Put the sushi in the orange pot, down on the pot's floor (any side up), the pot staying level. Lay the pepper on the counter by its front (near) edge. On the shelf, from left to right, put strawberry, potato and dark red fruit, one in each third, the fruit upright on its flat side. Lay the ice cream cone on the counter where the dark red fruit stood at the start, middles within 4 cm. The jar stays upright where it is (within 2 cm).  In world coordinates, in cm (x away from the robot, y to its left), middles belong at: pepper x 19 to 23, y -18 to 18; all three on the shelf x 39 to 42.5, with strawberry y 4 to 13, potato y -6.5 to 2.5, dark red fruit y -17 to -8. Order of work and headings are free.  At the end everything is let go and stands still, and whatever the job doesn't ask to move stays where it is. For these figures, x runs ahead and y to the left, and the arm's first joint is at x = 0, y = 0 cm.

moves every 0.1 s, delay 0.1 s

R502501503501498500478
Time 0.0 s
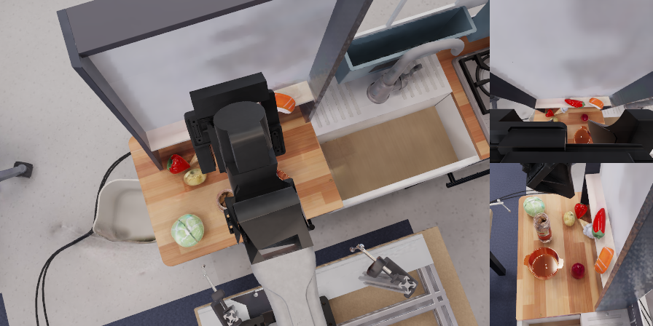C579 R496674297480567572596499528073

R504503507503495499478
R511508511504488496488
R516515512505481493509
R521525513504471488500
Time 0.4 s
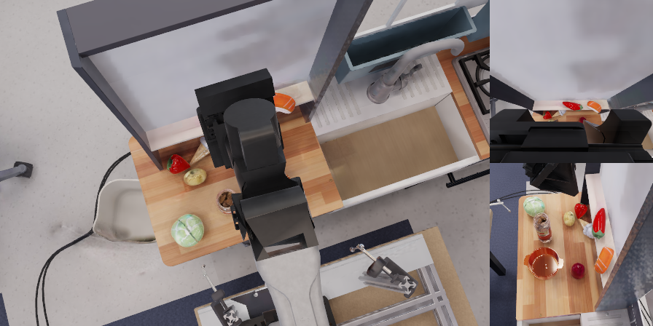C579 R499674300478564573595497531053

R523531513504463485500
R521531514504455483500
R518534514503450482500
R514534514503449482500
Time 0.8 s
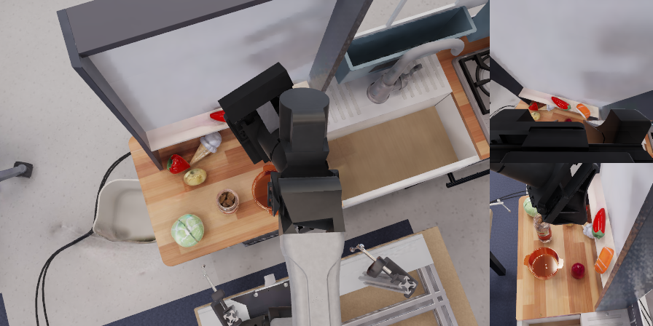C579 R510680305467565568581483556052

R511529512504449483500
R508519511507455485500
R506515510507460488500
R503512506506469491500
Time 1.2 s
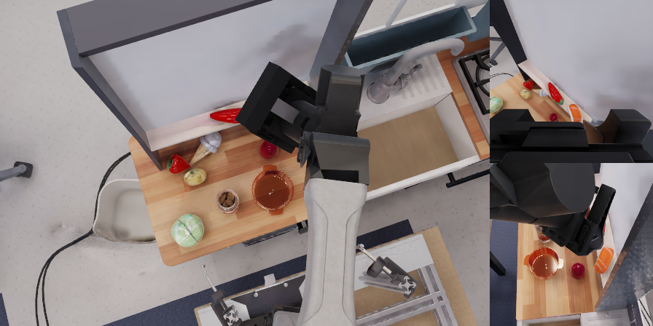C579 R516688311452570554547469583052

R501511505504475493500
R499511501503483495500
R499510500502487497500
R499510498500492499500
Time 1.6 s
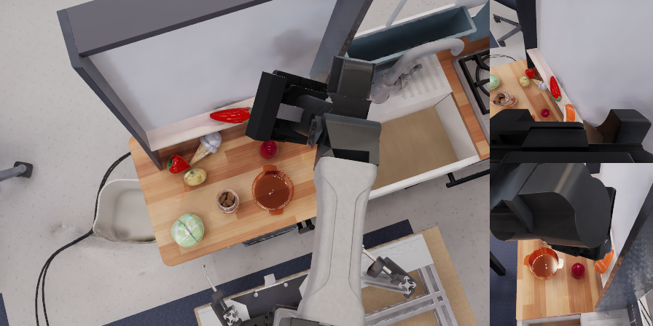C579 R518689314447570548525459588052

R499510497498495500500
R498511496496497501500
R498511496496498502500
R498511496495498502500
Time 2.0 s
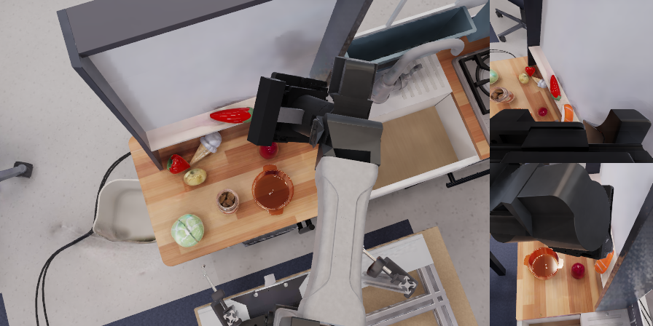C579 R518689315446570547520456588052

R498511495495498502500
R498509496496499502500
R499504497
R499501498
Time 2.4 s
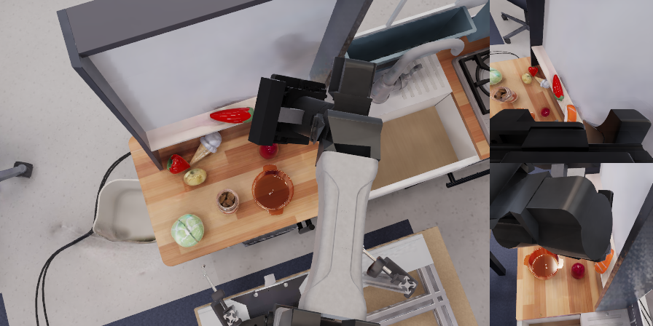C579 R517691314445571544520460589052

hold
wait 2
R500507505501500499500
R499513512503499499500
R498520515503499499500
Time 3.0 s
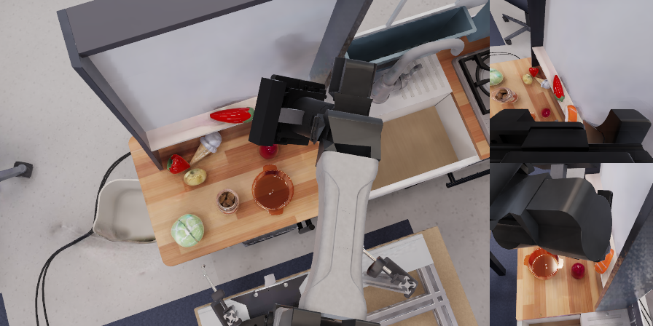C579 R517692314444570544520460589052

R497524518503499499500
R498523517
R497520515
R496514513503500499500
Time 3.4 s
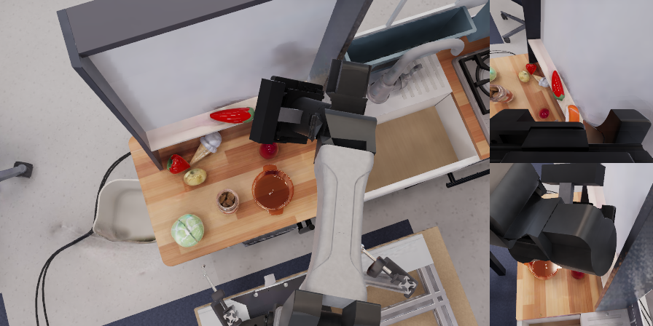C579 R518699316444570543520460590052

R496511512
R497509510501500499500
R499508508
R499507506
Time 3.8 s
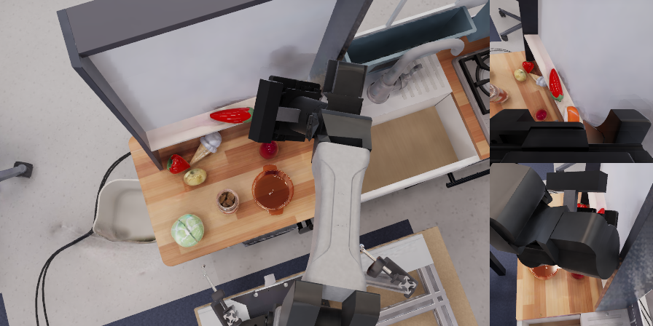C579 R517702318444570544519459589052

R499507506
R498507505
R498507505
R499507506
R499507505
R499507505
R499506505
R498506504
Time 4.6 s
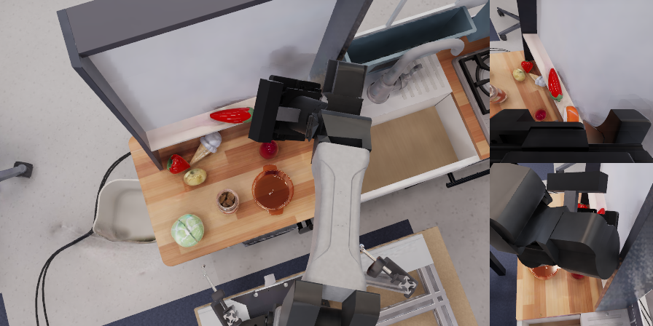C579 R517702318444570545519458589052

R498506503
R497505503
R497505503
R497505503
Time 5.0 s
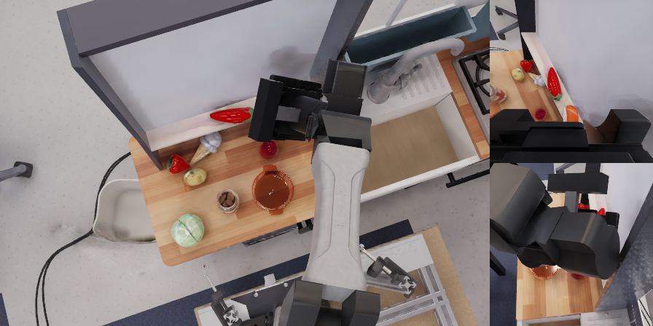C579 R518702319445570545520458589052

R497504503
R497504503
R497504503
R497504503
R497504503
R497504503
R497504503
R498503506502502498500
R499502510506505496500
R499503508506507494500
R499503503504509493500
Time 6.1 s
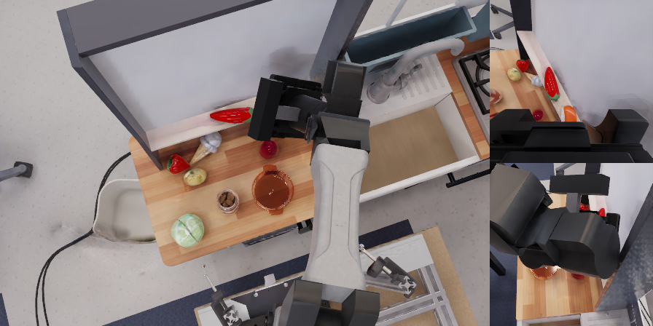C579 R518703320446569549522455587050

R500501496501509493500
R500496492500507495500
R505488494502505498500
R510483496503505499500
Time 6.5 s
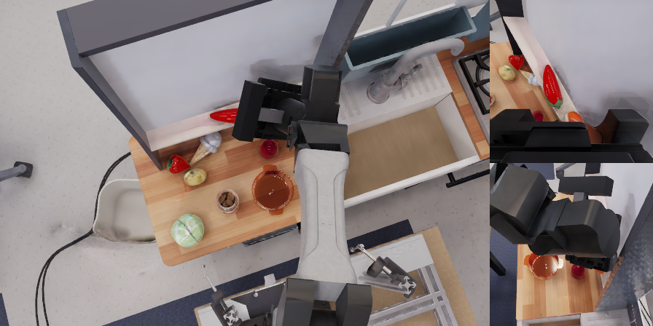C579 R516709320453573550523456587050

R510481496503504499500
R509481495504503499500
R509481495504502499500
R508481495504502499500
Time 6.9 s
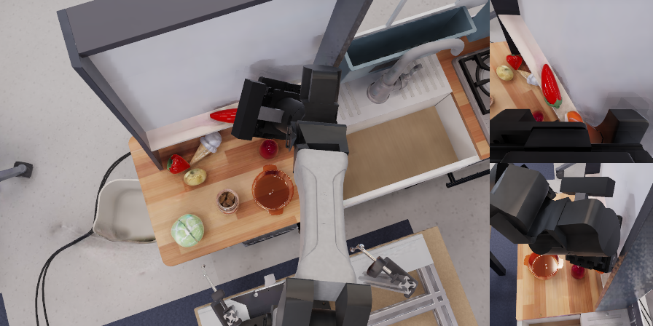C579 R516709321454573551525456586050

R507482495503502499500
R505484495503501500500
R504489495
R502496495
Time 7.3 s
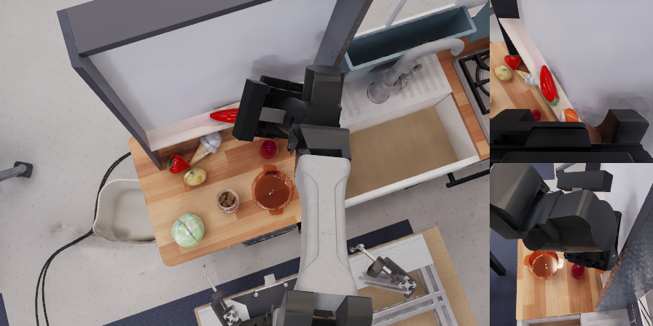C579 R517705321456571554525452584050

R499502496
R498504496
R498502498
R498501500
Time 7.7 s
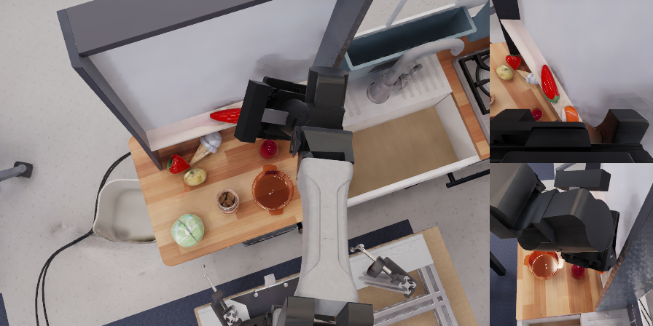C579 R518704320456572554526453584050

hold
hold
hold
hold
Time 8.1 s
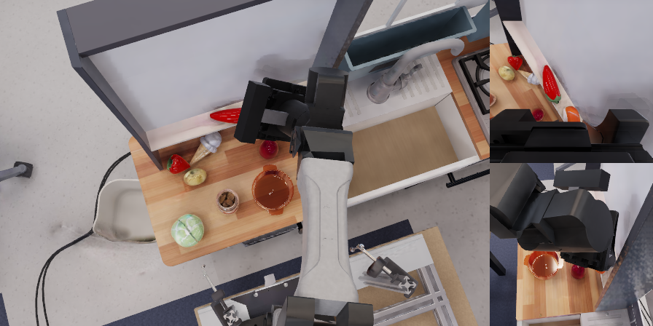C579 R517704319455572553526453585050

hold
hold
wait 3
R501500501500500499460
R501500501500500499460
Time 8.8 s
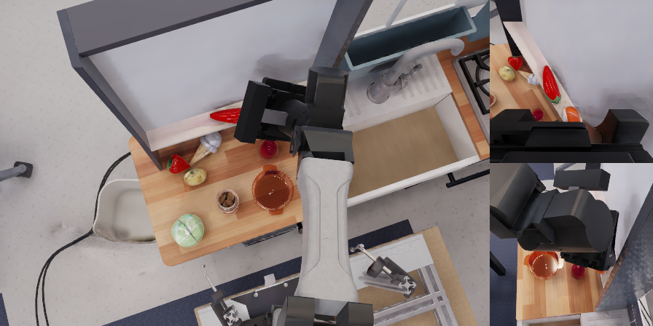C579 R517704319455572553526453585044

R500500501500500499462
R500501500500500500470
R500501500500500500470
R501500500500501500470
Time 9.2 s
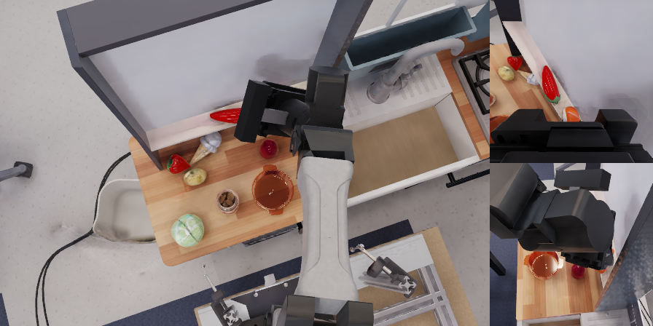C579 R517704319455572553526453585031

R501501490497501500490
R501501479494501500490
R502500462491499499490
R503499446489497497490
R504507430486493493490
R505519421484490490490
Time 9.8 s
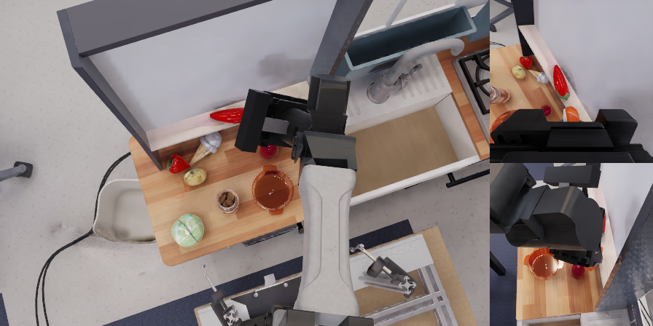C579 R518704314455575549525457587031

R506532422483488487490
R509539427483487486490
R509534441486488487490
R509527453489489489490
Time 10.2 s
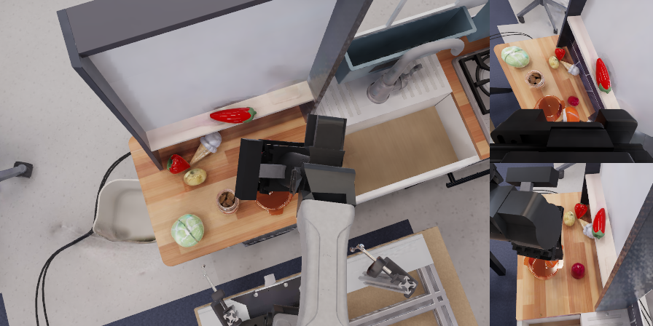C579 R519711290459586531509470595031

R508517467493492491490
R507513475496494493490
R505508486499495495490
R503505493501496496490
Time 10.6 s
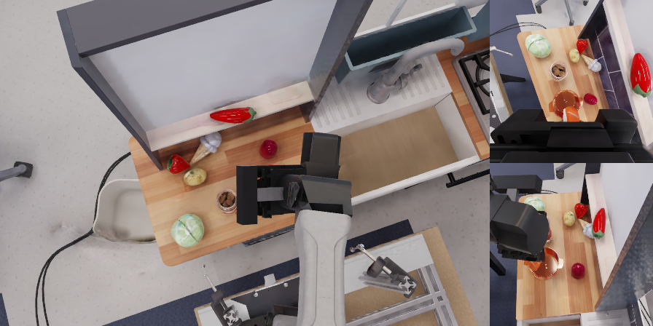C579 R520716282463590521499477597031

R502502496502498497490
R502502496
R502502496
R502501497
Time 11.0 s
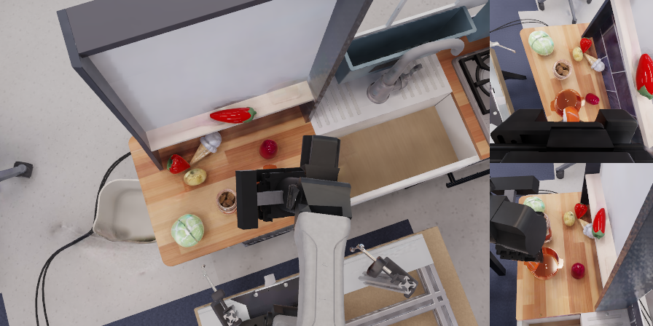C579 R521717281464591520496477597031

R501501497
R501501497
R501501498
hold
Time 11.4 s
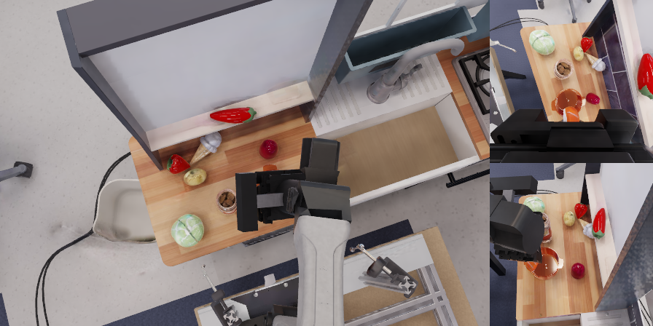C579 R521717280465591521496476597031

hold
hold
hold
hold
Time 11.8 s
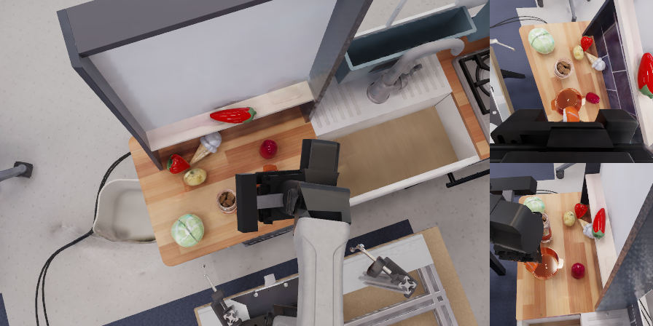C579 R521717280465591522496475597031

R496503508503499500490
R492506517506499500490
R485515521505499500490
R481523521504500500490
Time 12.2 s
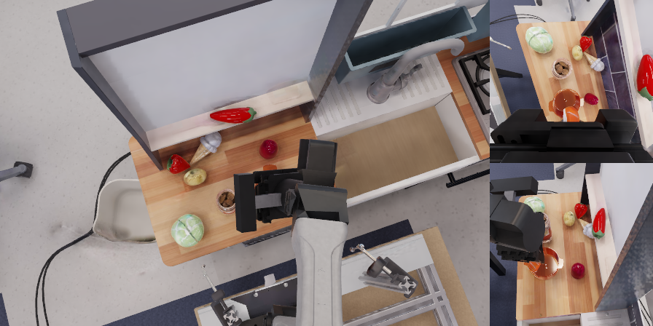C579 R520718282465591524494472596031

R486529515
R492531509500502501490
R498526506499503501490
R498523505
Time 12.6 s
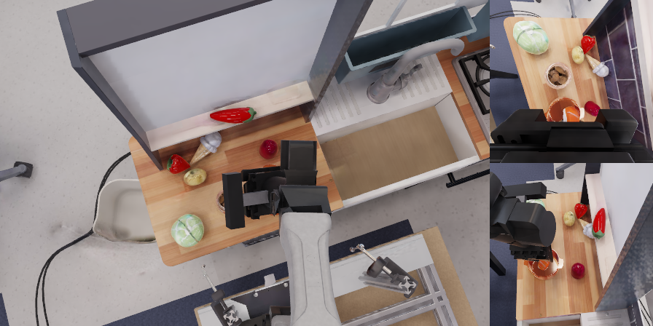C579 R516727285465590524493471596031

R499518500498502500490
R500515494496502500490
R500510495496502500490
R499507497496501501490
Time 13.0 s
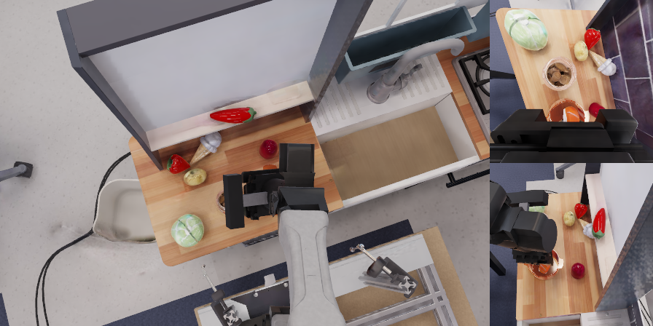C579 R516732284466591524494472596031

R499505498497501501490
R499504499497501501490
R499503499
R499503499
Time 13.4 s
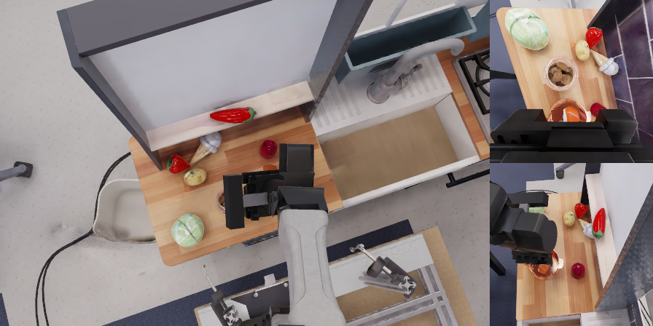C579 R516732284466591523494473596031

R499502499
hold
hold
hold
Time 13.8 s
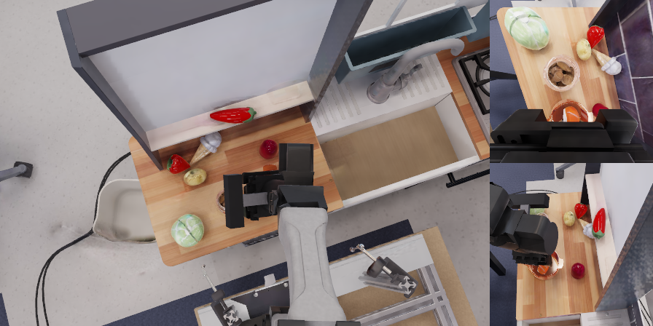C579 R516733283466591522495475597031

hold
hold
hold
hold
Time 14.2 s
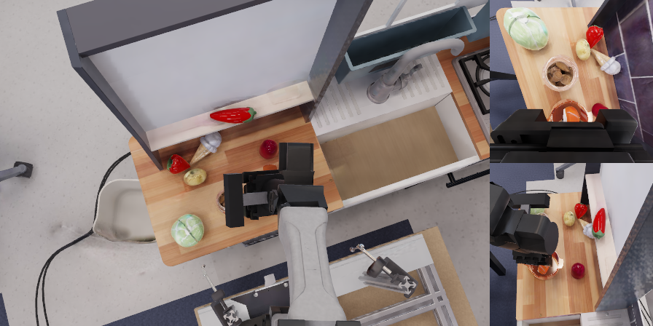C579 R516733284466591522495475597031

hold
hold
hold
hold
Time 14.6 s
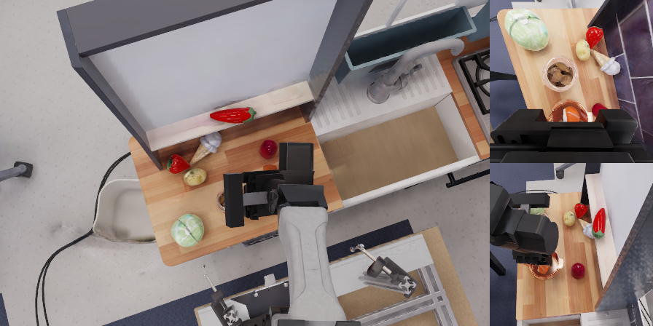C579 R516733283465591521495475597031

R500500500500500500514
R499500500500500500514
R499499500500500500514
hold
R495494499
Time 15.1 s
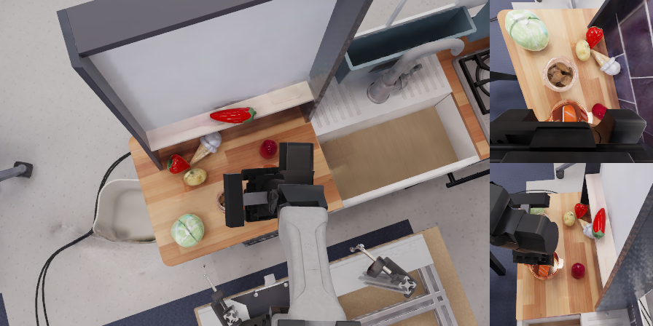C579 R516733283465591521495476597045

R491489498500501500500
R489485505504510505500
R491481514509520509500
R497481522512533514500
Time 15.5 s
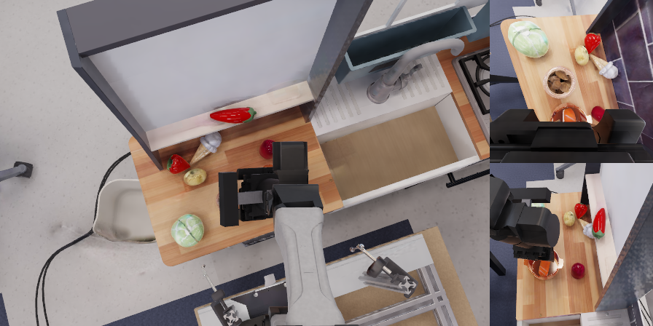C579 R513731284464591523499476597045

R500483526513543518500
R503488523511550522500
R505489522510554525500
R506489522510556526500
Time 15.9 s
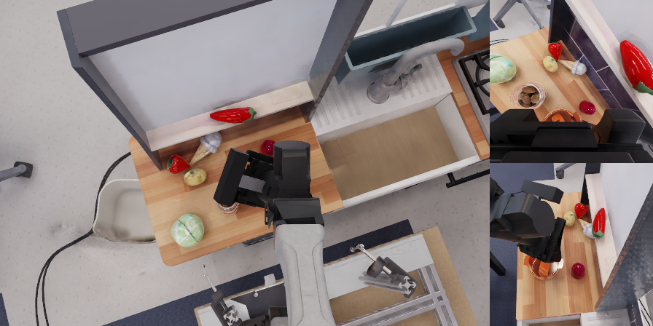C579 R512727289463583542533469589045

R507489522510558526500
R507490520509557526500
R507491518508557525500
R506493515507550522500
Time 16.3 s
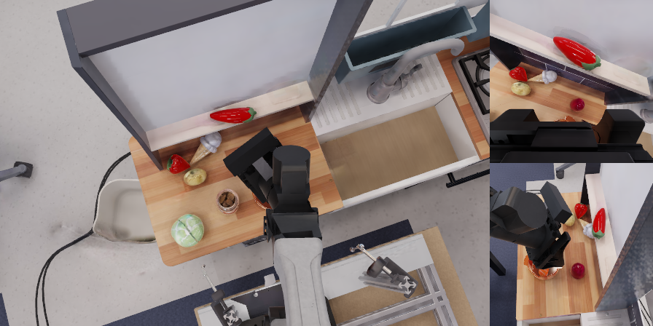C579 R513725293474573564580479557045

R506496513506544519500
R507500510505534514500
R506505507504526510500
R506510502501518506500
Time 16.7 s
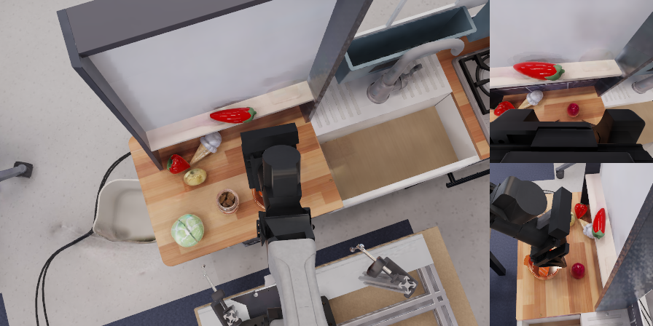C579 R513723298492566575599496515045

R505513499500512504500
R504510498500508502500
R504508498501505501500
R503505498501503500500
